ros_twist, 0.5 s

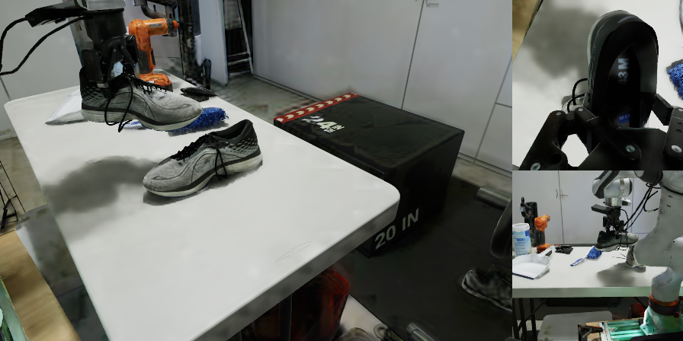R 429 134 190, 0 1 -100, 87 49 1, 80. Camera 136 -601 449, 57 61 -54, 72 -69 -3

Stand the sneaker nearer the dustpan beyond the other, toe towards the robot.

twist: {linear: {x: 0.046, y: -0.119, z: 0.002}, angular: {x: 0.00, y: 0.00, z: -0.74}}
gripper: {position: 0.040}
